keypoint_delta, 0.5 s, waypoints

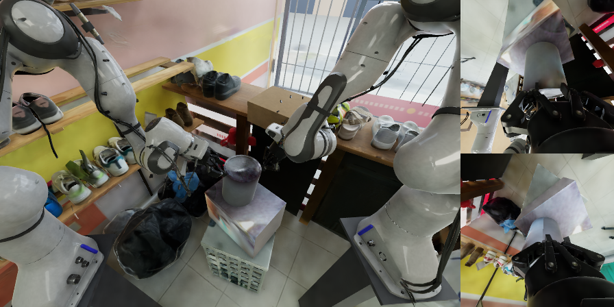R 132 642 581, -39 92 7, 12 12 -98, 0. L -44 620 562, 61 78 14, -17 -4 98, 61. Camera 624, -2 69 73, 100 2 0

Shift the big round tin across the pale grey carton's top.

R495499507495498499497498490 L488516500492510494488508484
